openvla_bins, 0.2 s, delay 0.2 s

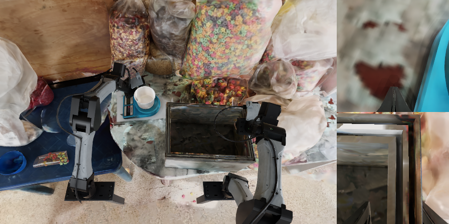R 323 52 841, -2 -8 100, 100 2 3, 46. L -177 -122 1111, 47 11 87, 38 87 -31, 0. Camera 943, 2 -47 -88

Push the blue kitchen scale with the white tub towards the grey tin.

128 128 128 128 128 128 121 131 133 125 130 136 132 0
